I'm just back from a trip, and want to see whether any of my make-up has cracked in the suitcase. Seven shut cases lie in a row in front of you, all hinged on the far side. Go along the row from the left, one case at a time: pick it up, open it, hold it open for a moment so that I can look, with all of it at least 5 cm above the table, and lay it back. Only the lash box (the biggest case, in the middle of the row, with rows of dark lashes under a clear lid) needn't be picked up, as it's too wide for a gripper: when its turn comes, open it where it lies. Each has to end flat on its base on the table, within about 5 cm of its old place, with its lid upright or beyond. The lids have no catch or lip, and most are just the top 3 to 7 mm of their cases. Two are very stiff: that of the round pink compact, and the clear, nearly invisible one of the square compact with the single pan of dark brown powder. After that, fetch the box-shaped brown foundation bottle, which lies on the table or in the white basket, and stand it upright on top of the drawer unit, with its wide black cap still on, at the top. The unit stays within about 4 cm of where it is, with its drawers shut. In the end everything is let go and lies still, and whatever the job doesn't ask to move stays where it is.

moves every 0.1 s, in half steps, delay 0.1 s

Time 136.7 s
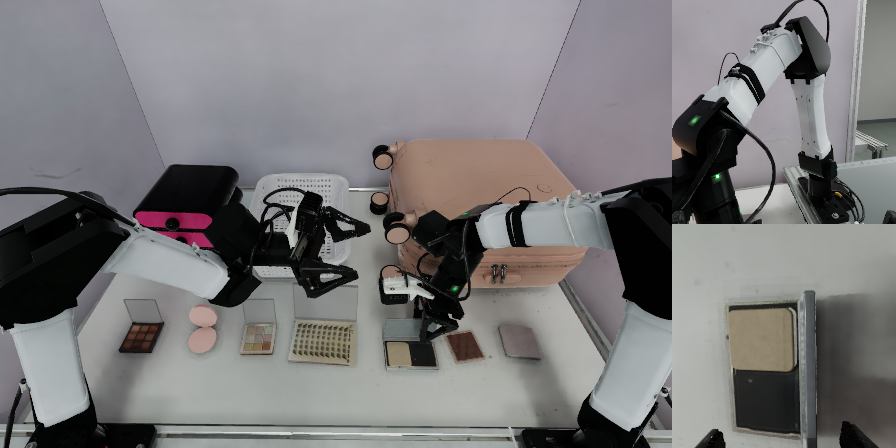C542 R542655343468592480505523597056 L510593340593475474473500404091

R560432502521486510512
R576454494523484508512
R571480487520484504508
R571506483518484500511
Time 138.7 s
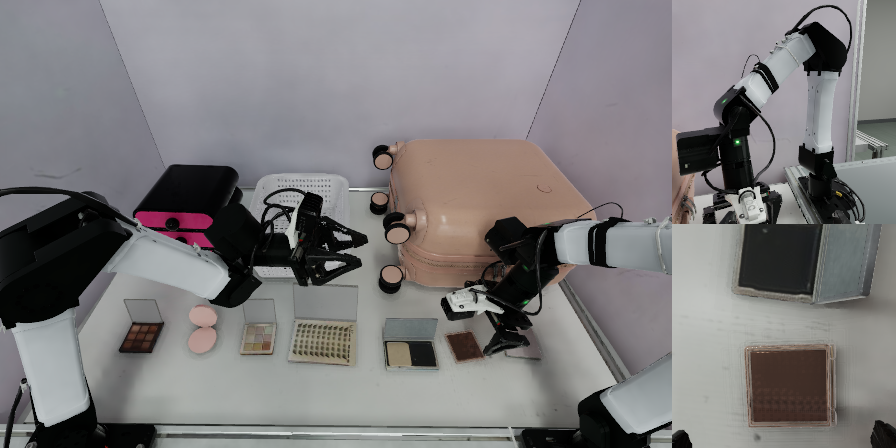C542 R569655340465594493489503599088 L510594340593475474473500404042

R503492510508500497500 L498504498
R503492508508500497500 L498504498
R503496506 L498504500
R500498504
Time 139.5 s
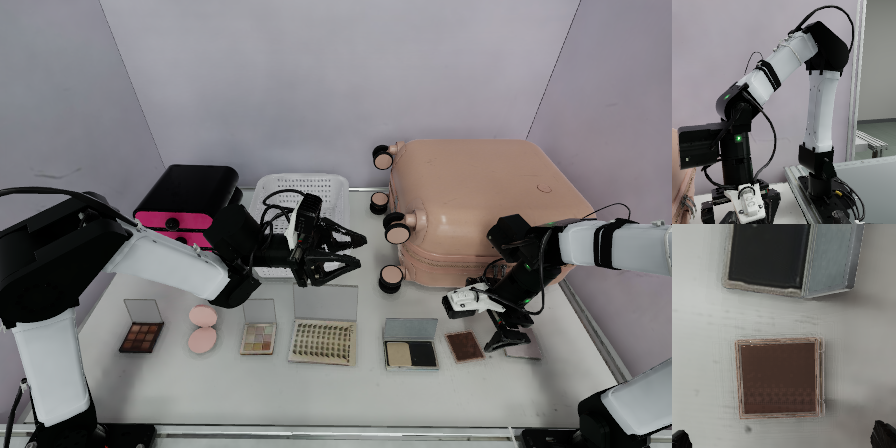C542 R569654341467594497489499599088 L510594340593475474473500404042

R504536500
R506554497498498500500
R504560498
R502556504
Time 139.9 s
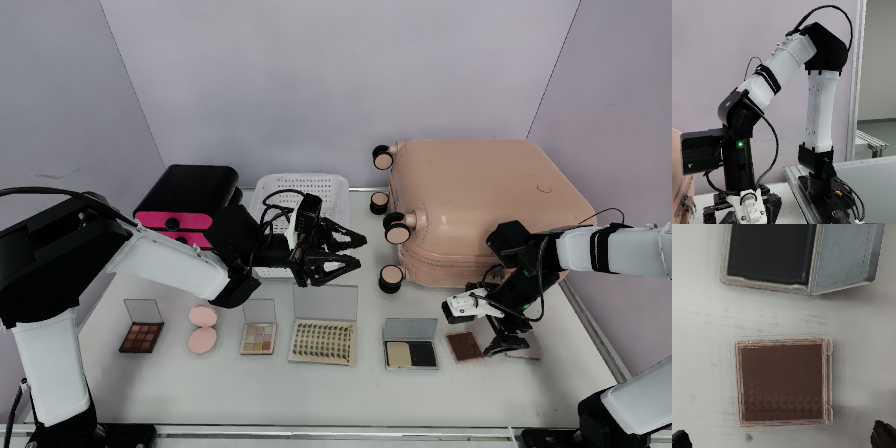C542 R570657341467594497489499599088 L510594340593475474473500404042

R501546506
R499538508
R499532506
R498530502500496502500
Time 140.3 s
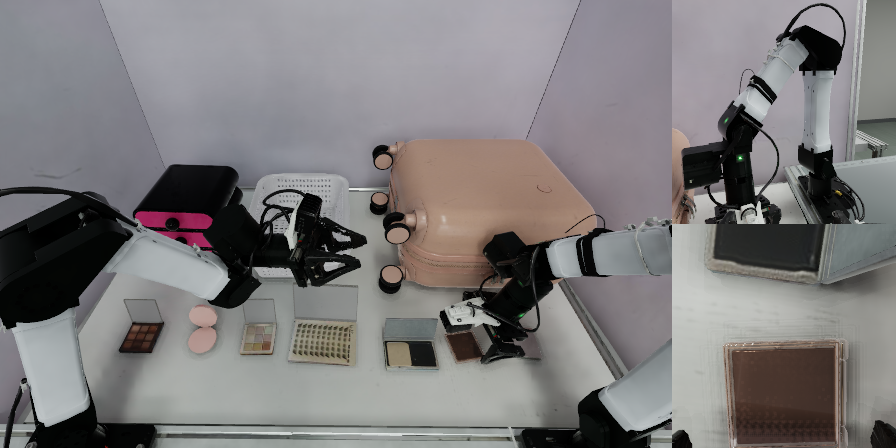C542 R570665341467594496488500599088 L510594340593475474473500404042

R498524500
R498524500
R498524498
R500524496
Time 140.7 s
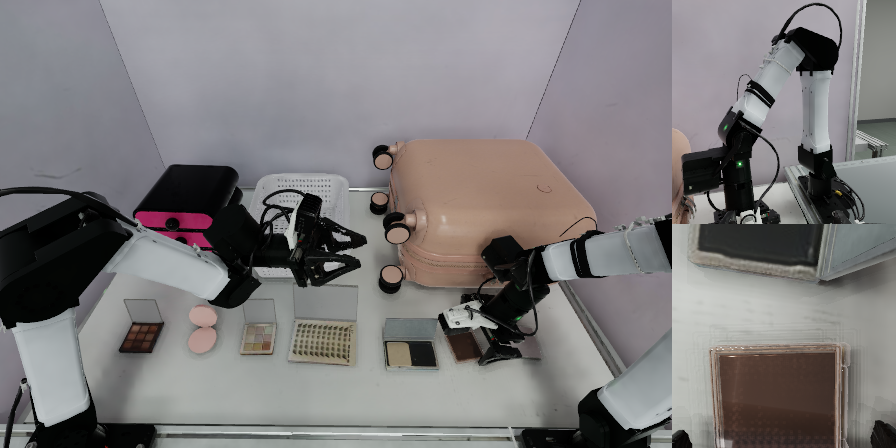C542 R570668341467594497487499599088 L510594340593475474473500404042

R499520494
R500514496
R500510496
R499508494
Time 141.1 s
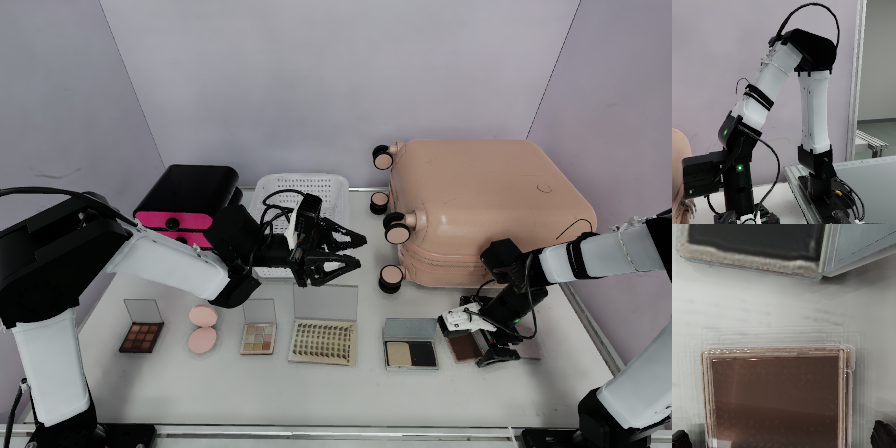C542 R570670341467594497487498599088 L510594340593475474473500404042

R499508492
R499508492
R499508492
R499508492
R499508494
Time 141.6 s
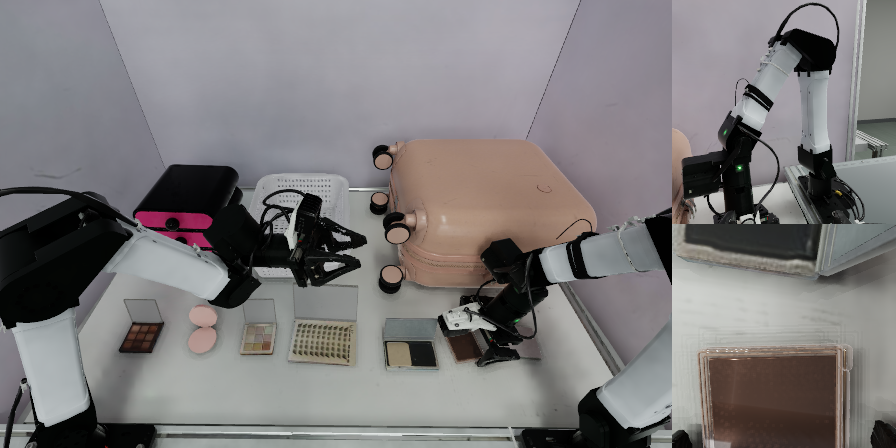C542 R570670342466594497488498599088 L510594340593475474473500404042

R501508494
R501508494
R501506494
R501506494
R501506494498498498469
R501506494498498498469
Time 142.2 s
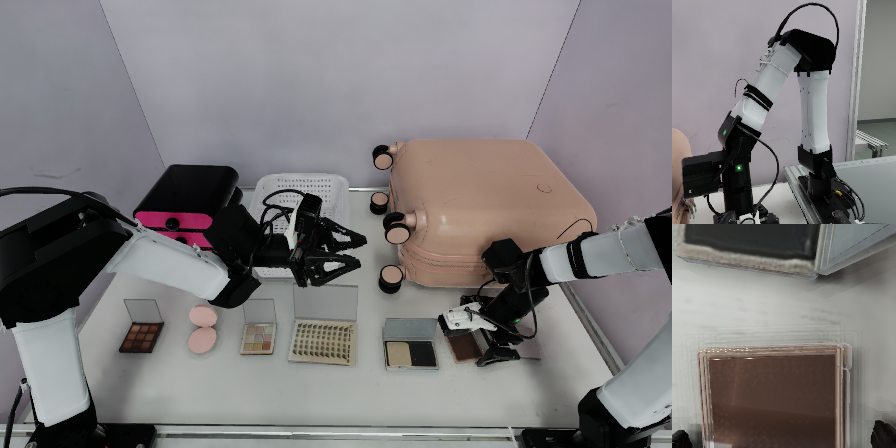C542 R570670342465594497488499599083 L510594340593475474473500404042

R502506496498498498480
R502506498500498498490
R502504498500498498490
R502502498500498498490
R500486498
R500472500
R494440503504506504490
R487408509511512507490
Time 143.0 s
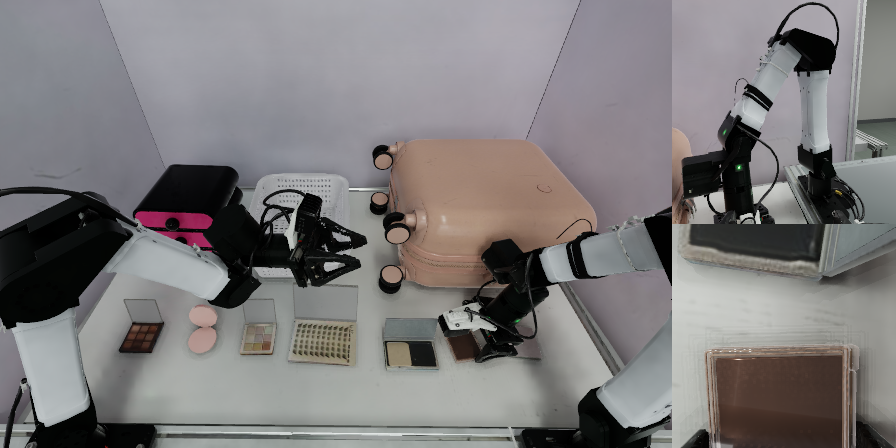C542 R570670341465594496488500599068 L510594340593475474473500404042

R472378521520522518490
R459364530525530526490
R448374527524536536490
R440384520518536542490
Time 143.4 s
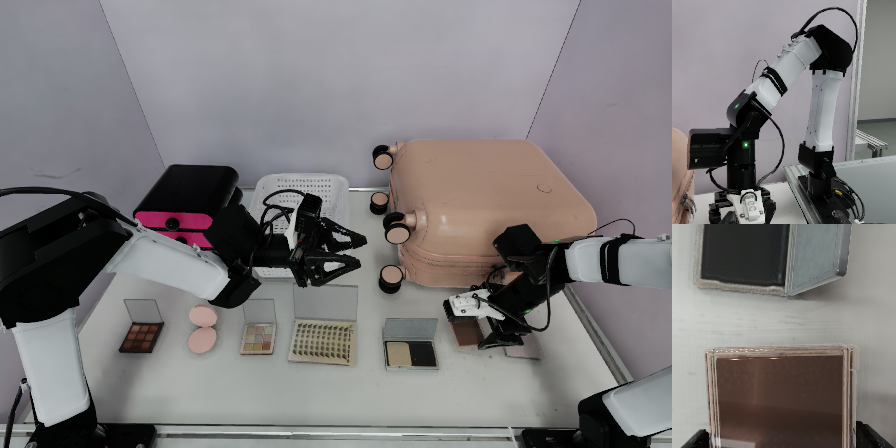C542 R569656343461592509495488599068 L510594340593475474473500404042

R436392518517536549490
R434396519517534553490
R433400517516530559490
R433400515516528561490
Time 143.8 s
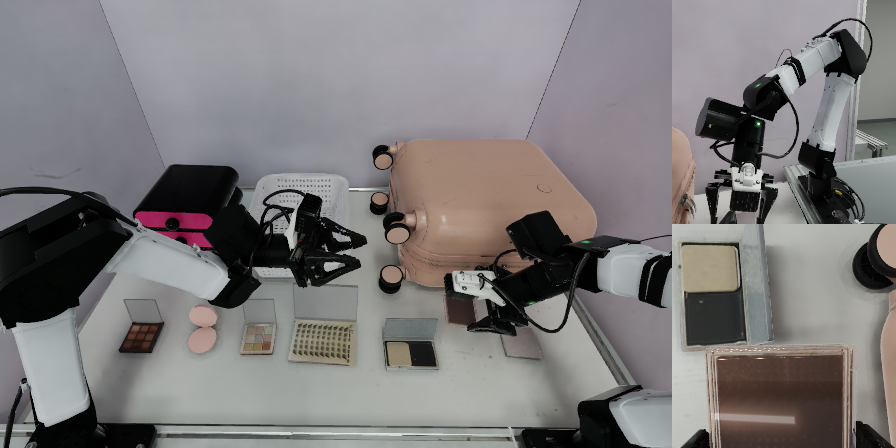C542 R563643345449582525514479597068 L510594340593475474473500404042

R431396513516522565490
R429390511517518567490
R428384507517514569490
R430378505515510571490
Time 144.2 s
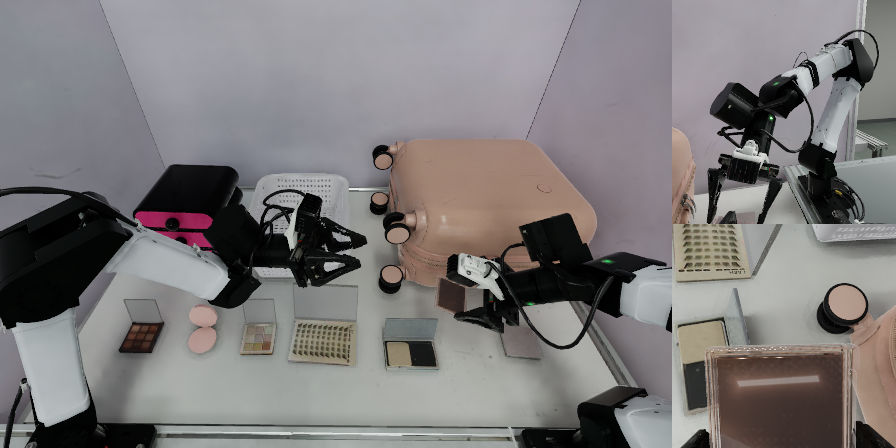C542 R556634346436567537530477593068 L510594340593475474473500404042

R431376497513506573490
R433372491513500573490
R436368482513496573490
R437362476513492573490
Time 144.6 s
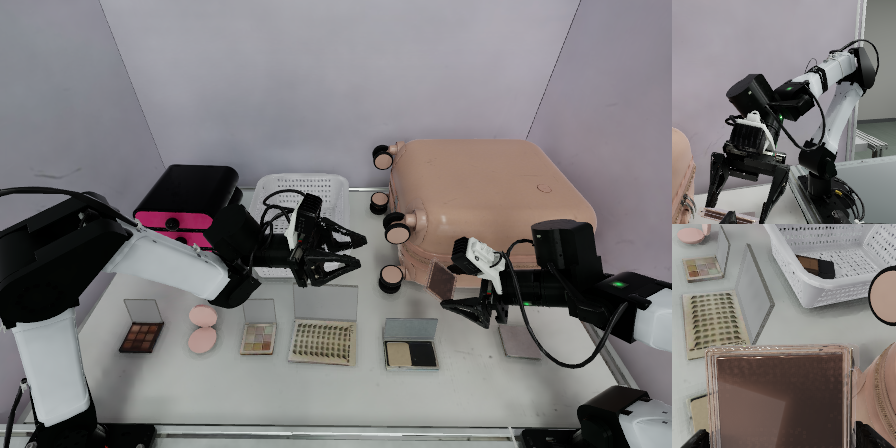C542 R549625345424549543539482590068 L510594340593475474473500404042

R439352472511488573490
R442344468511484571490
R444346465509480567490
R446352461508480563490
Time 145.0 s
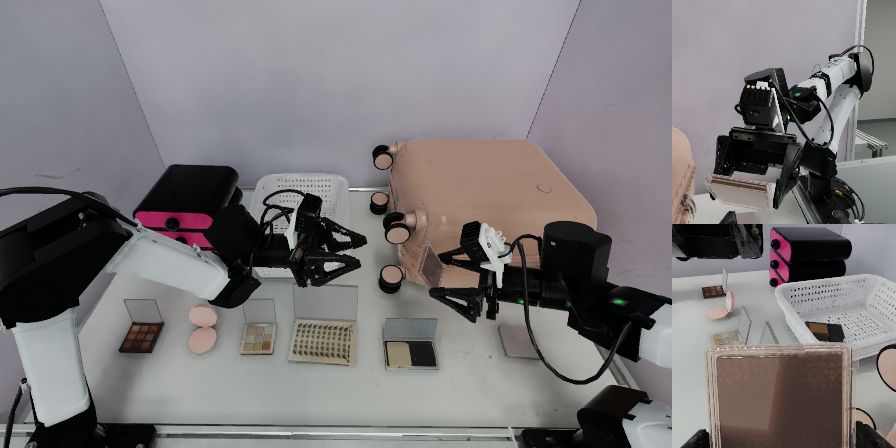C542 R540611342412523541540493591068 L510594340593475474473500404042

R442370464508480558490
R439390468505480552490
R440420482506486544490
R441438492506492536490
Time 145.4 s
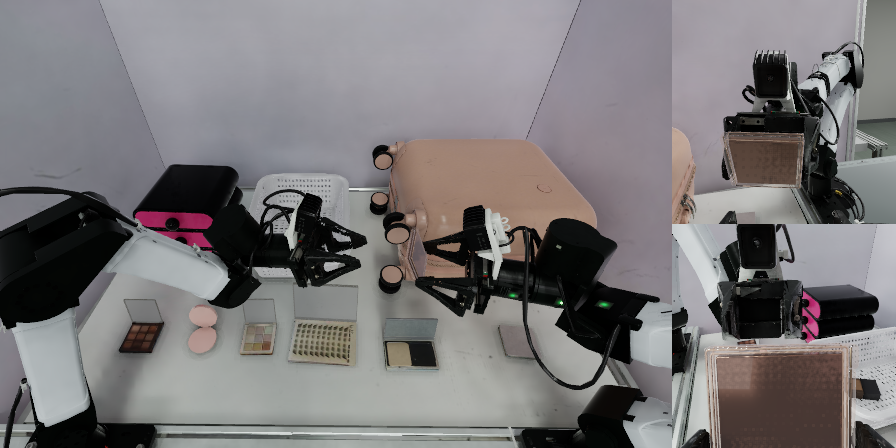C542 R530600337405504530531501595068 L510594340593475474473500404042

R452450501509500531490
R462454506511502527490
R480448506513506525490
R486450505512506523490
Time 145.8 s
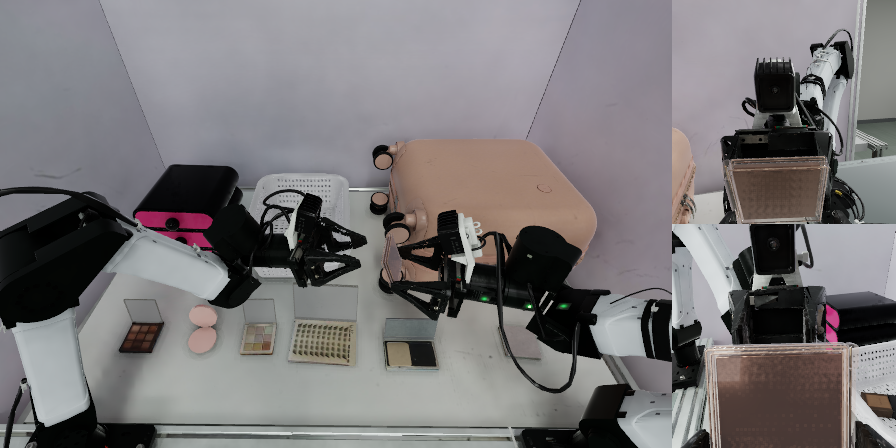C542 R521602337404500527527504596068 L510594340593475474473500404042

R486452501512504521490
R486458499510504519490
R488464499508502517490
R490460499508504517490
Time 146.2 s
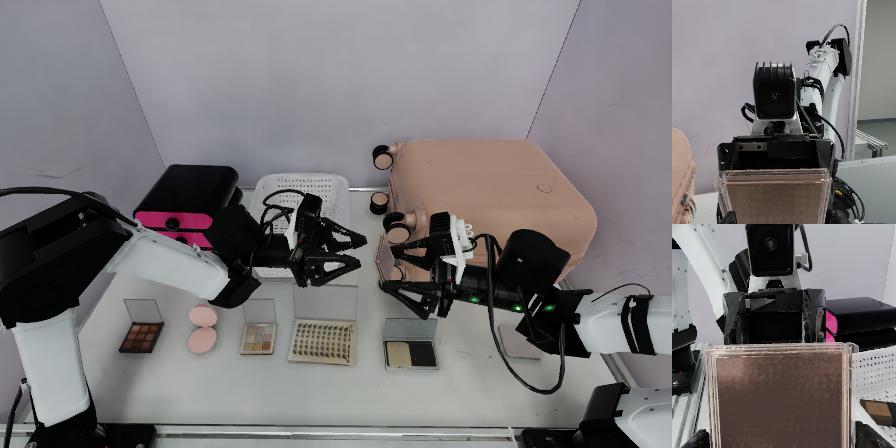C542 R519603338404498528527503596068 L510594340593475474473500404042

R492458499508502517490
R490462499508502517490
R490462499508502517490
R492462499508502517490
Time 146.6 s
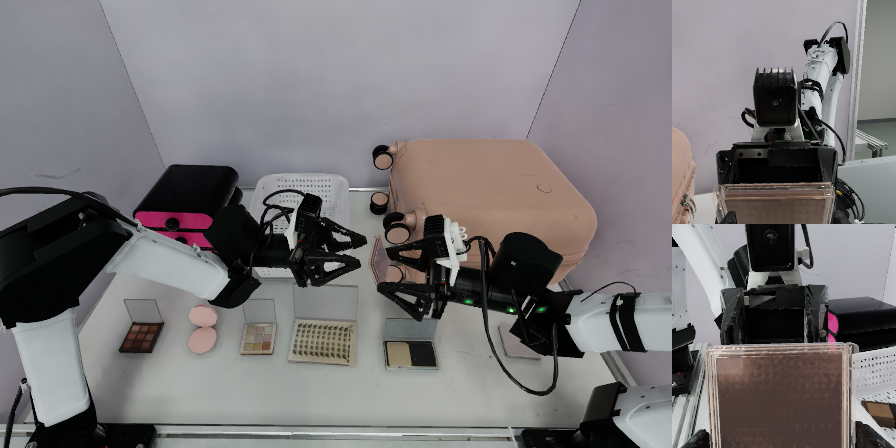C542 R517604338404498528528503596068 L510594340593475474473500404042

R494458497508502517490
R498454496508502517490
R500454496508502515490
R500454496506502516490
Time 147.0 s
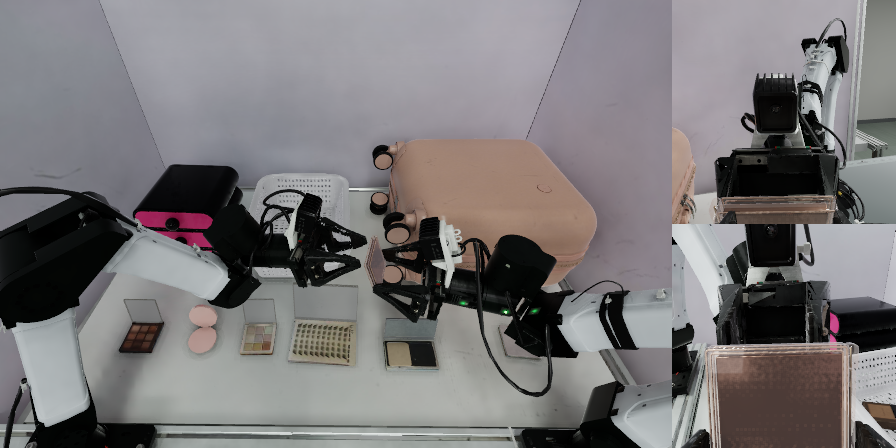C542 R516605339404497528528503596068 L510594340593475474473500404042

R500456496506502516490
R500456496506502516490
R502458496505502514490
R502464498505502512490
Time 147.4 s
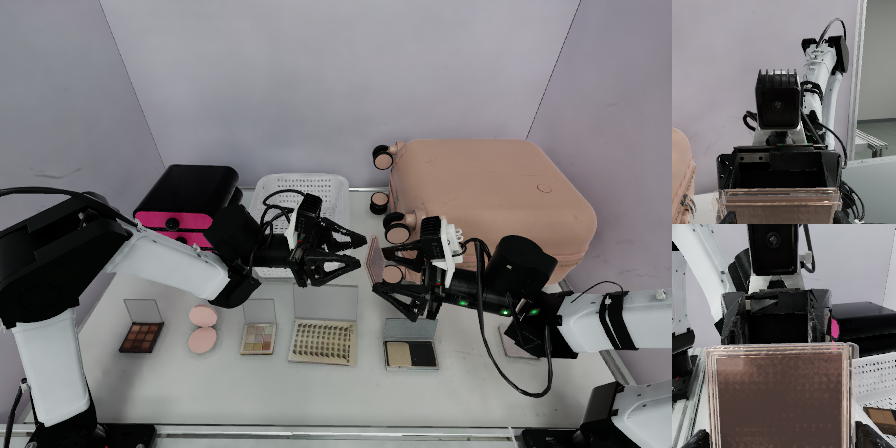C542 R515603338404495528528503596068 L510594340593475474473500404042

R502472500505502508490
R502478500503500506490
R500488500
R500494500
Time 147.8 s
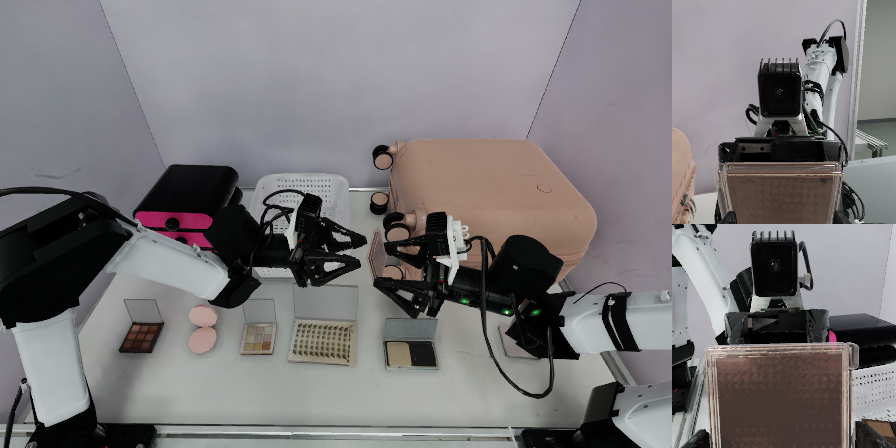C542 R516600338405490529529502596068 L510594340593475474473500404042

R498496500
hold
hold
hold
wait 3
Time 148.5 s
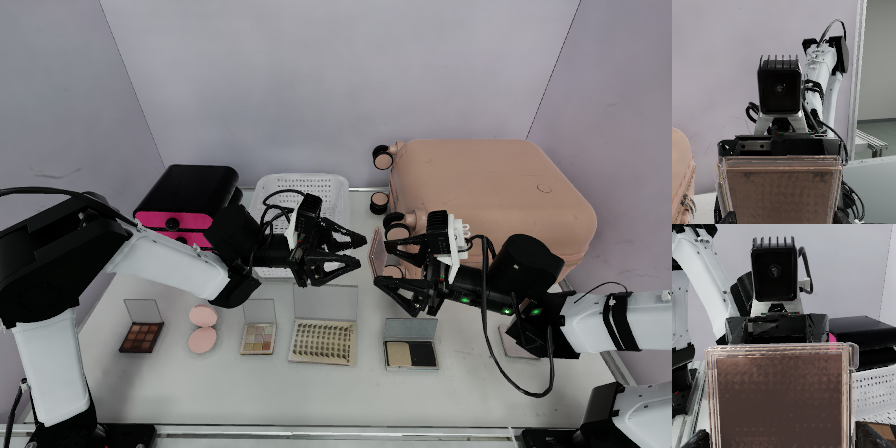C542 R516600338405490529529502596068 L510594340593475474473500404042

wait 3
L508498497
L514496495
L518494494
L518494498
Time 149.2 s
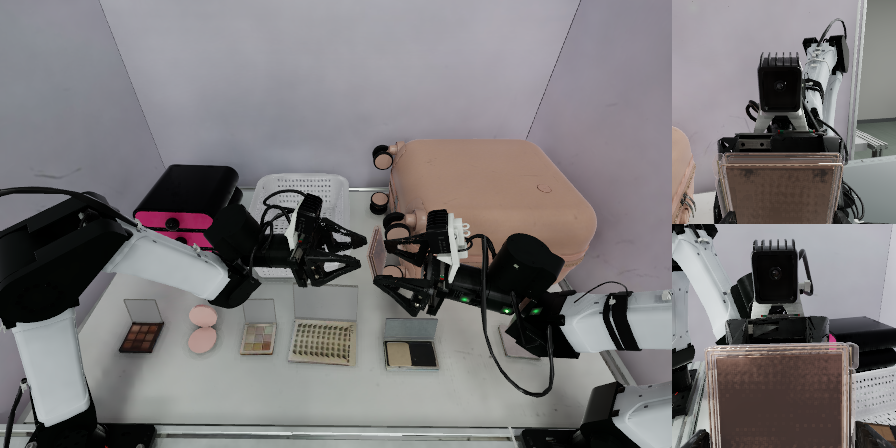C542 R516599338405490529529502596068 L510594340593475474473500404042

L522490498
L526486495
L528482495504498496500
L524484500503496494500
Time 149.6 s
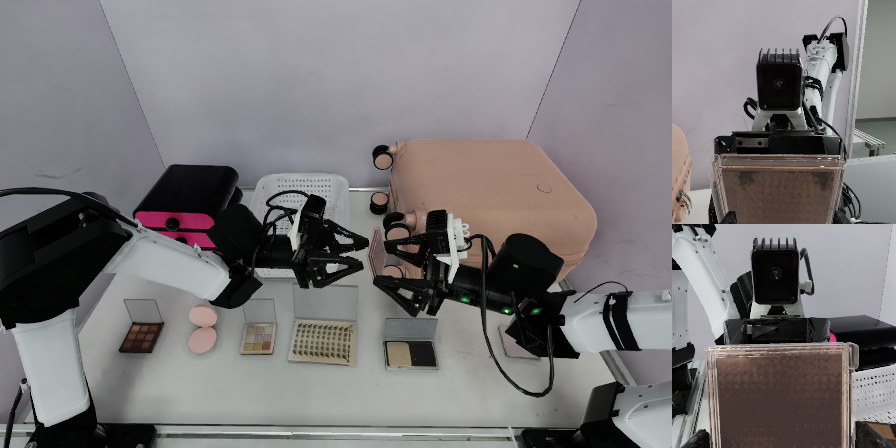C542 R515600338405490529529502596068 L511595339593476473472498404042

L520488502504496496500
L517490504504496496500
L515492505504496496500
L514492503504496496500
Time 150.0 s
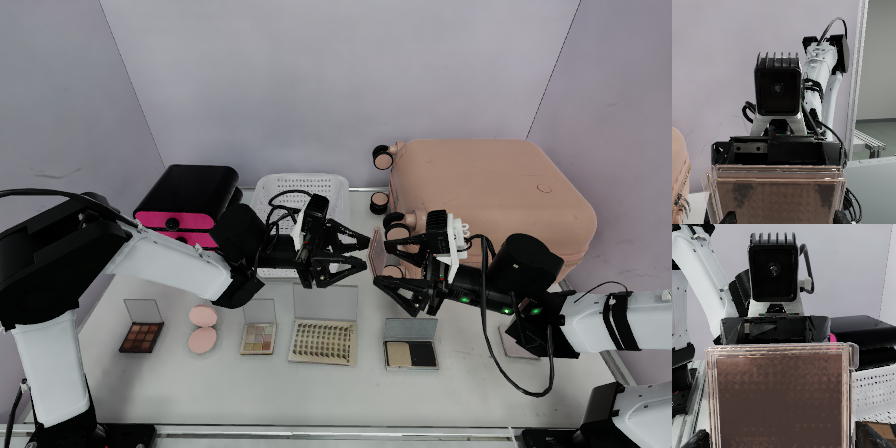C542 R515600338405490529529502596068 L512594339593476474472498404042

L514492503504498496500
L512494503
L510498503
R500506502 L508504501
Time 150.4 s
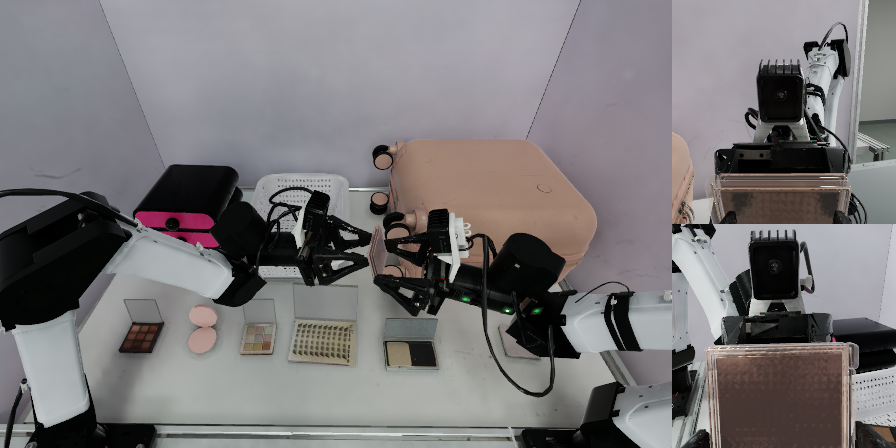C542 R516599338405489529529502596068 L513592339593474474473500404042

R498508502 L506508499
R498510502 L506508499
R498508502 L506508499
R498508502 L506506499
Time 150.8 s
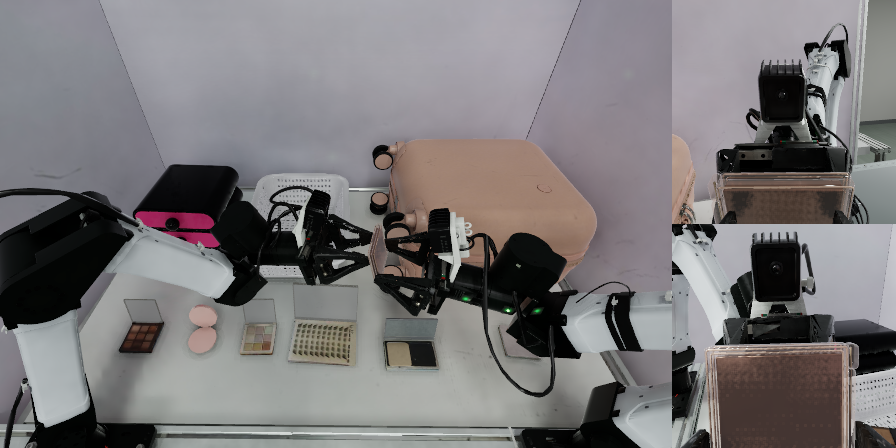C542 R516598338405489529529502596068 L513592339593474474473501404042

R498508502 L504506500
R498508502 L504504500
R498508502 L504504500
R498508502 L504504500
R498508502 L504504500
R498508502 L504504500
R498508502 L504504498
R498508502 L504504500
R498508502 L504504500
R498508502 L504504498
R498508500 L504504500
R498508502 L496506500
R498508502 L490506501
R498508500 L486508503
R498508502 L488508503498498502540
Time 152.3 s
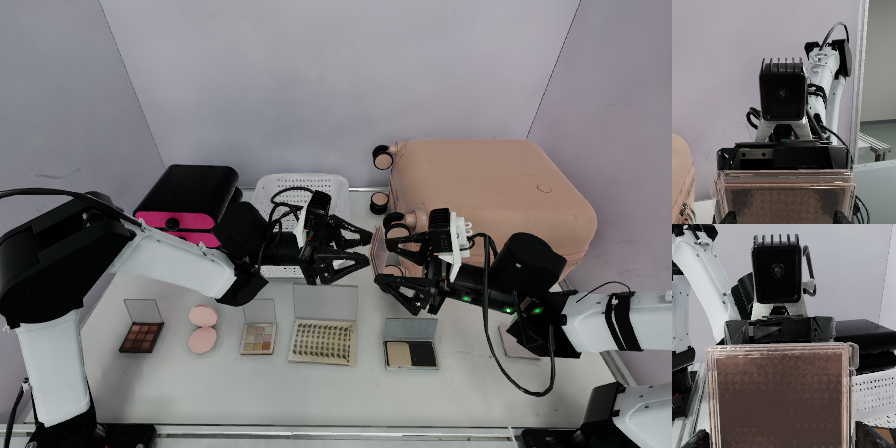C542 R516598338405489528528502596068 L513592340593474474473501404042

R498508502 L488508501498500502540
R498508502 L488508501498500502536
R500504504 L488508497500502502511
R502494502 L488508497500502502507
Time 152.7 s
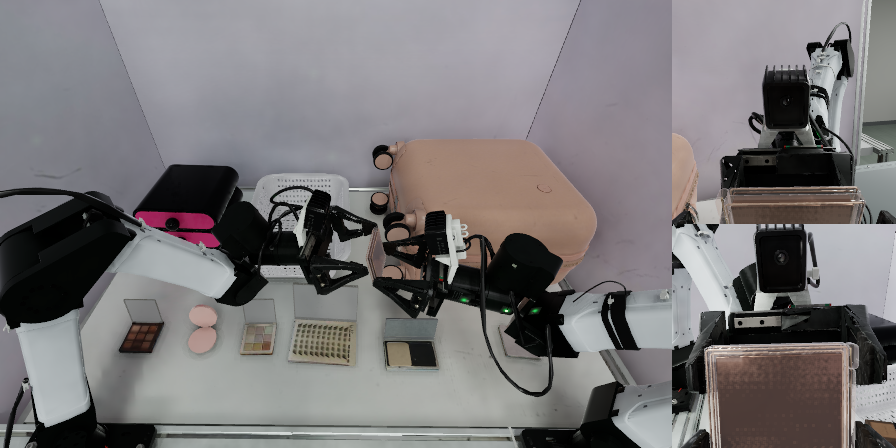C542 R515600338404491527527503596068 L513592340593474475474501403088

R504490502 L488510497
R504490502 L488508497
R504490500 L488508497
R502492500 L497498494
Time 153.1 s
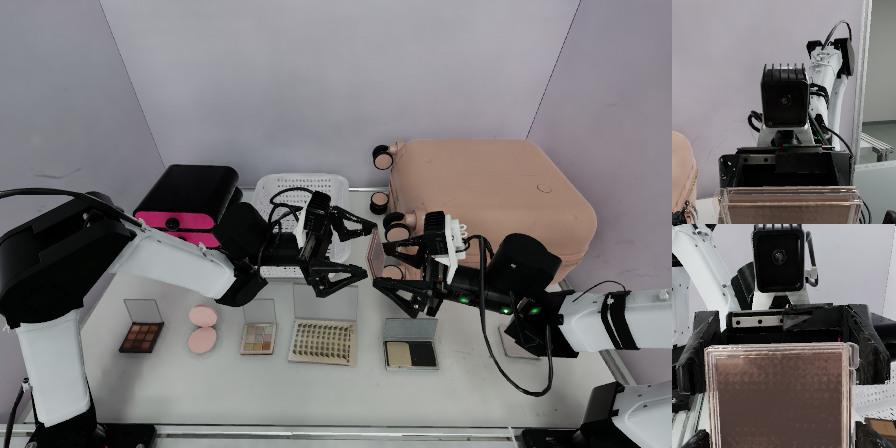C542 R515601338404491528528503596068 L513593340593475475474500403091

R502492500 L509484491
R502492498 L509482493
R502492498 L508482497
R502494498 L508480497
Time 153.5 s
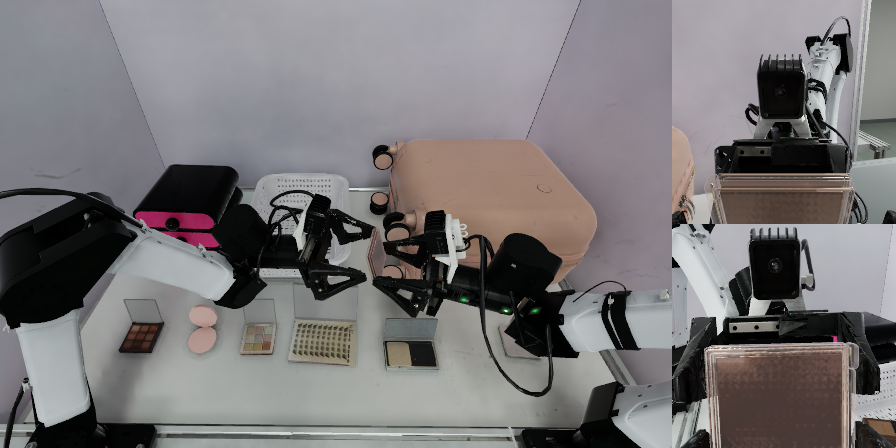C542 R515601338405491529528503596068 L513594340594475475474499404091

L508480497
L506480497
L506480499
L506480499
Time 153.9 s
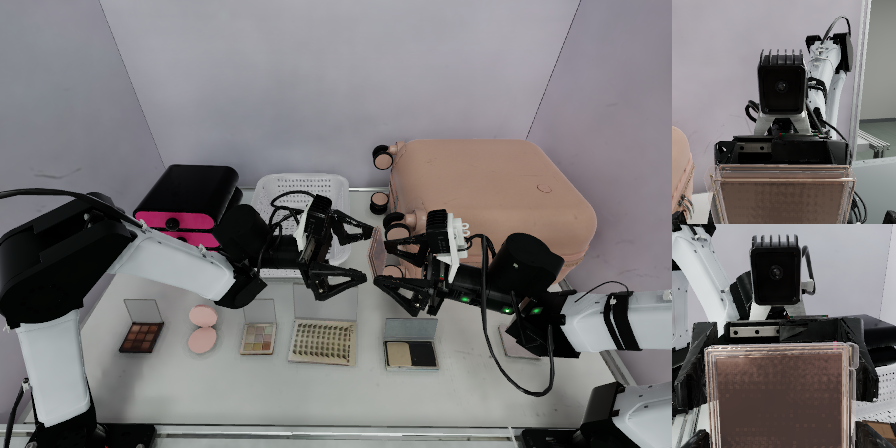C542 R516600338405490529528503596068 L513595339594476474473499404091

L504480500
L500486500
L498492500
L498492500
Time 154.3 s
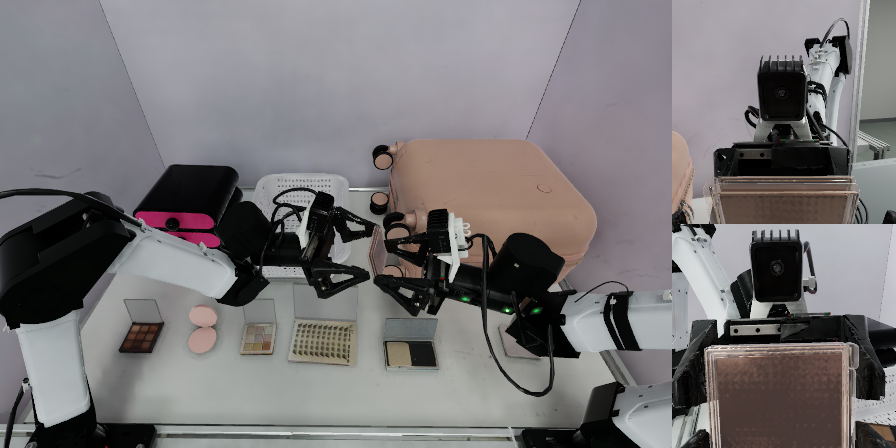C542 R516599338405490529528502596068 L514593339593475474473500404091

L498492500
L498492500
R500504500 L498492500
L498492500
L498494500
hold
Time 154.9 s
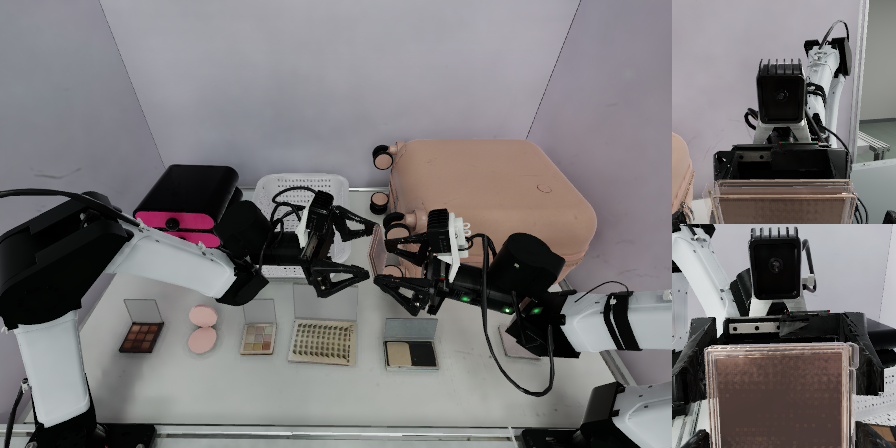C542 R516599338405489529528502596068 L514592339593475474473501404091

hold
hold
hold
L500502502498500500463
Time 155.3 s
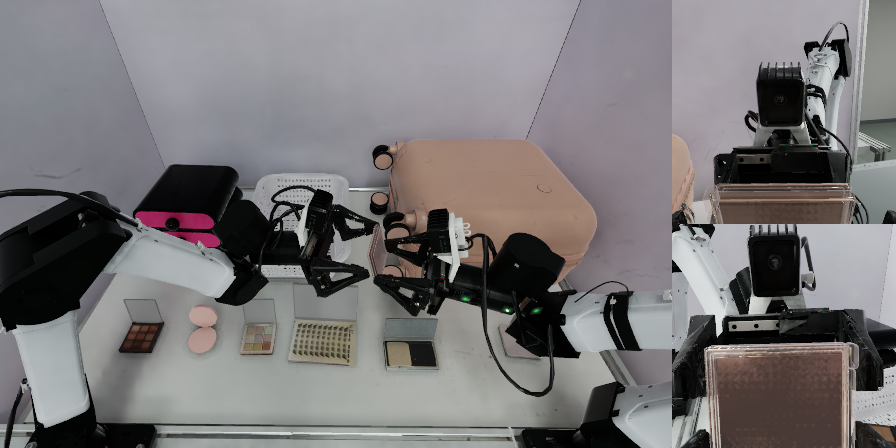C542 R516599338405489529528502596068 L514592339593475474473501404091

L500502500498500500463
L500502500498500500476
L500502498500500500488
L500502498500500500488
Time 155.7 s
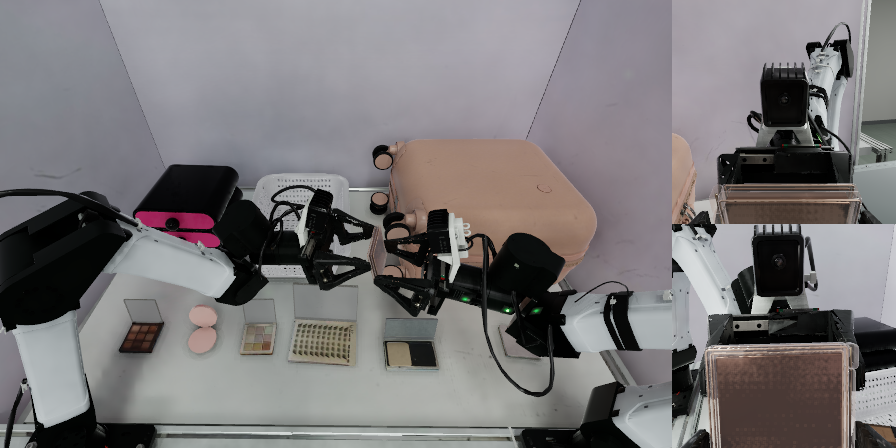C542 R516599338405489528528502596068 L514592339593475475474500403067

L500502498500500500488
R500504502500502500508
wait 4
R502502500498494500500
R504502500496488500500
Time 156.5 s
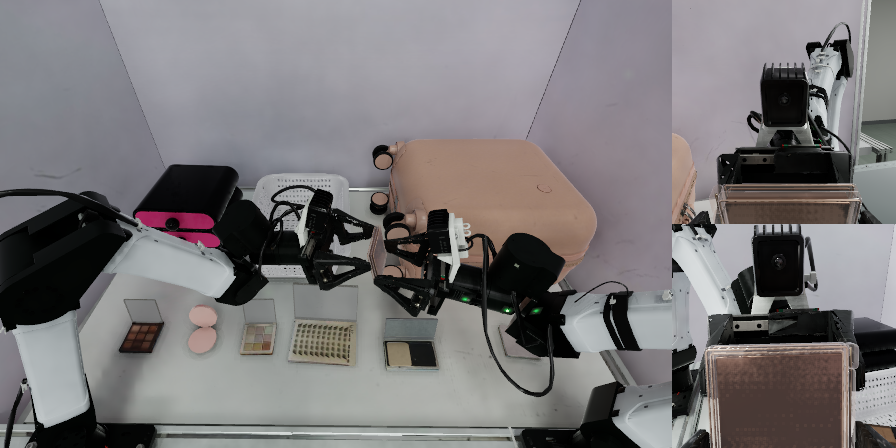C542 R516599338405489528528502596068 L514592339593475475474500403067

R508502497494476501500
R509500493492464501500
R511498489488454501500 L497500494
R512496483488446499500 L493498491502508500490
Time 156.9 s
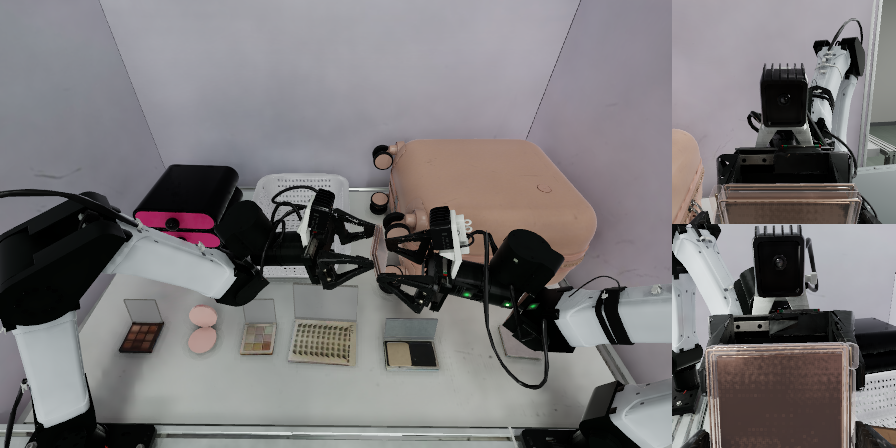C542 R517599339403488522522504598069 L515592341594475479478499403067

R512496481486444499500 L493500489502508500490
R512496481486444499500 L493498489502508500490
R510496483488452499500 L495500490502508500490
R510496483490460499500 L495498490500506498490
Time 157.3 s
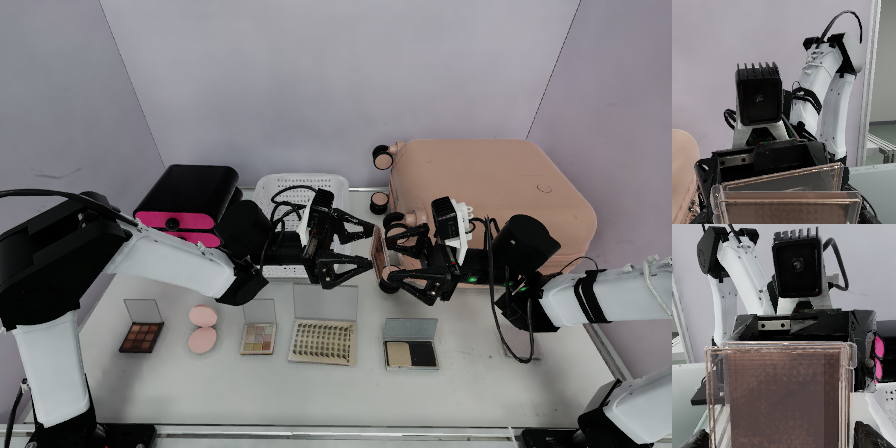C542 R518599339401487501500509600069 L514592341594475477477500403067

R501498486496486496517 L497498490
R491500489502510496517 L499498494
R486502497505532493516
R484502504508546495505 L507508511496494502490
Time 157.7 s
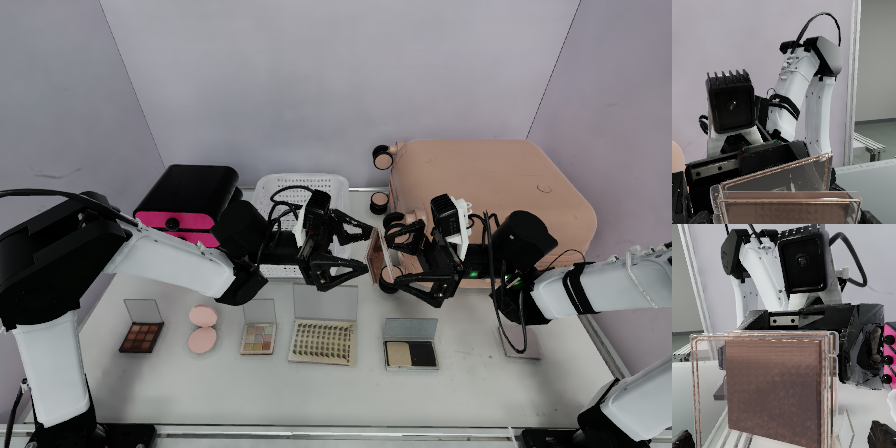C542 R519599338401487493491510599085 L513591338592474472471502404067

R493508511507556493500 L508512515496492504490
R500514520505562491500 L508512517496492504490
R513518525505562489500 L508512517496492504490
R519514526505560489500 L508512517496492504490
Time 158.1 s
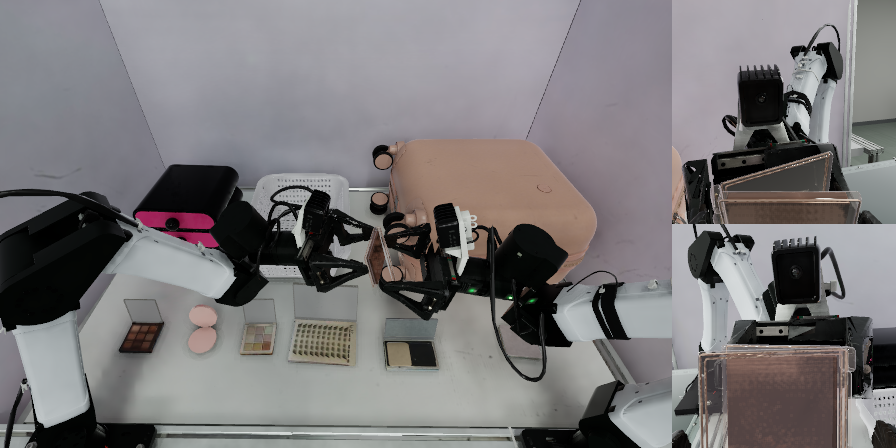C542 R517597336402486514514503599089 L513590337592473471470502405067

R521514526505552489500 L506510516496492504490
R522516524503548490500 L503508510498494502490
R522514522503546490500 L503506506
R522512518503544492500
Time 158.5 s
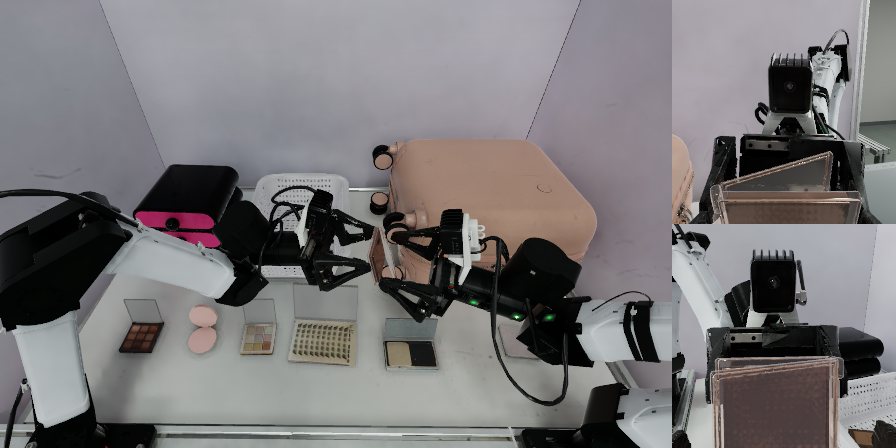C542 R518596337407486534534499594089 L514592339593474474473500404067

R518510514503532492500
R515514513501522492500
R511516513499514492500
R507516505497508494500
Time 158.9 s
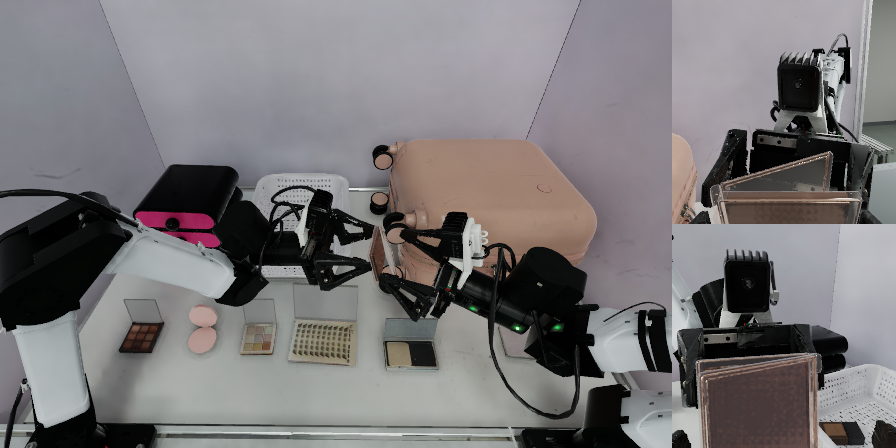C542 R521596339414486549549496587089 L514592339593474475474500403067

R504512500497502494500
R502512496
R501510494
R501506494
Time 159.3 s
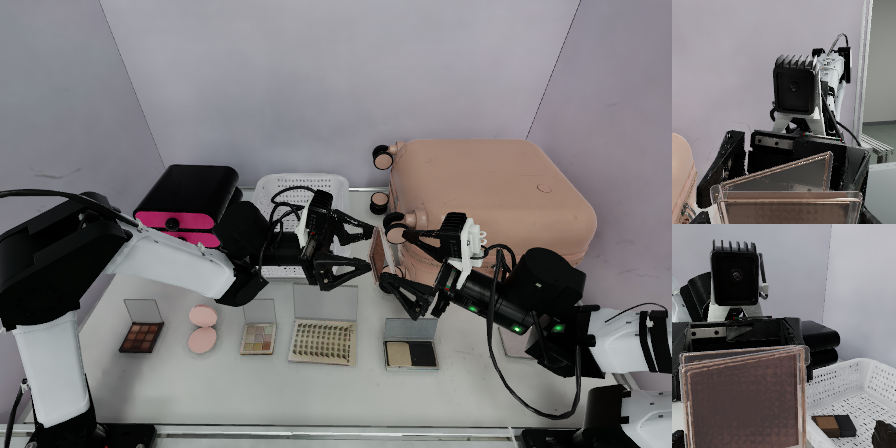C542 R521597340415488551552496586089 L514592339593474475474500403067

R500504496
hold
hold
hold
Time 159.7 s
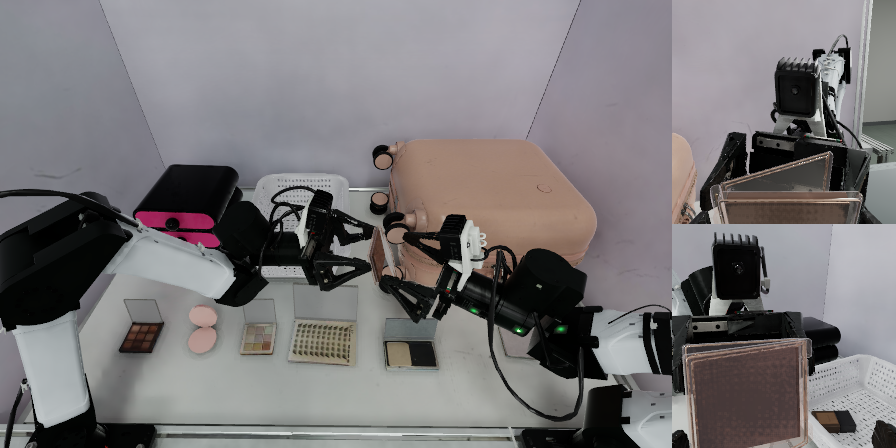C542 R522598339415489551551496586089 L514592339593474475474500403067

hold
hold
hold
hold
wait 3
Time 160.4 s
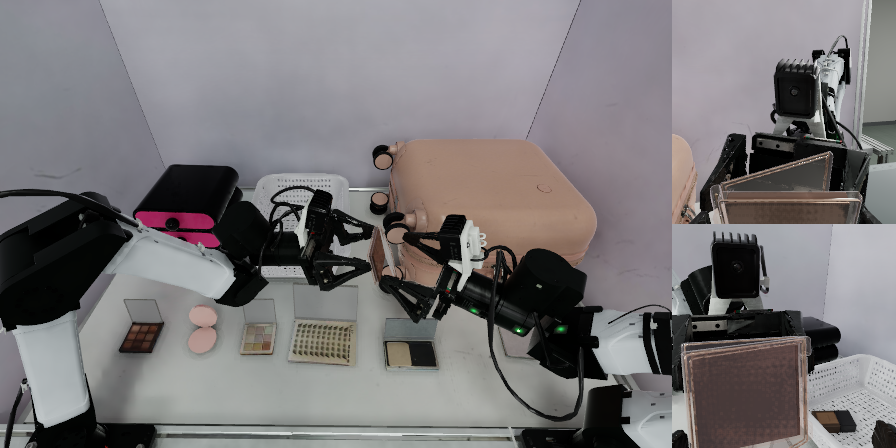C542 R522598339415490551551496586089 L514592339593474475474501403067

R506494501504516500490
R513490505508532499490
R521488512510536499487
R533488527508536499493
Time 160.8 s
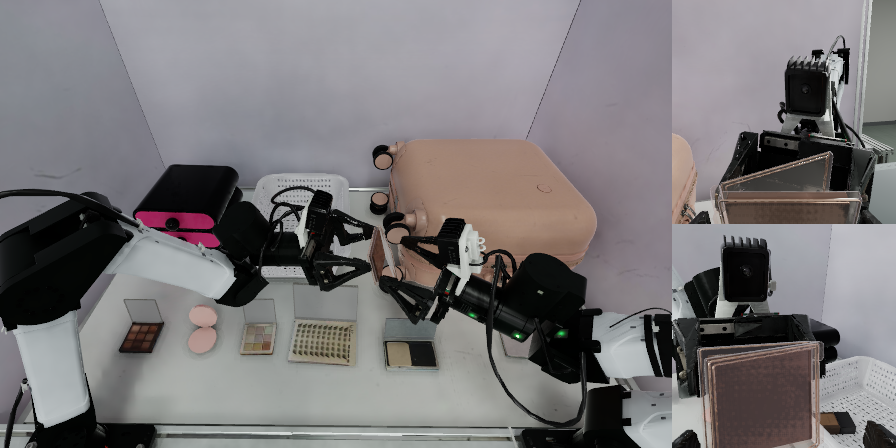C542 R520597337416489553554494584079 L514592339593474475474500403067

R549486543504526500490
R553486543500514500494
R544490536498506498500
R537496530496494498487
